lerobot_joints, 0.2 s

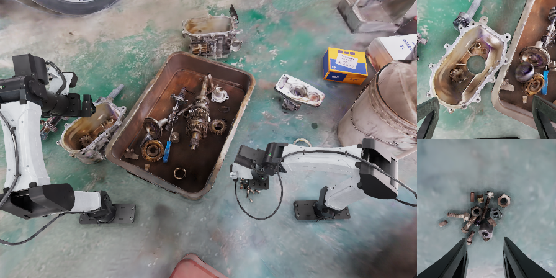R joints 68 89 55 -51 0 -17, 104 -147 63, 3 9 -100, 100 -9 2, 38. L joints 12 77 97 -85 7 11, 272 437 306, 44 -2 -90, -2 -100 2, 98. Camera -170 23 928, 47 0 -88, -2 -100 0
{"right_j1.pos": 67.6, "right_j2.pos": 89.0, "right_j3.pos": 55.0, "right_j4.pos": -51.0, "right_j5.pos": -0.1, "right_j6.pos": -17.0, "right_grip.pos": 39, "left_j1.pos": 11.8, "left_j2.pos": 77.3, "left_j3.pos": 97.3, "left_j4.pos": -84.9, "left_j5.pos": 6.5, "left_j6.pos": 11.0, "left_grip.pos": 100}

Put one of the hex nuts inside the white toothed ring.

{"right_j1.pos": 66.5, "right_j2.pos": 87.9, "right_j3.pos": 53.0, "right_j4.pos": -51.0, "right_j5.pos": 0.0, "right_j6.pos": -18.9, "right_grip.pos": 39, "left_j1.pos": 11.8, "left_j2.pos": 77.3, "left_j3.pos": 97.3, "left_j4.pos": -84.9, "left_j5.pos": 6.5, "left_j6.pos": 11.0, "left_grip.pos": 100}
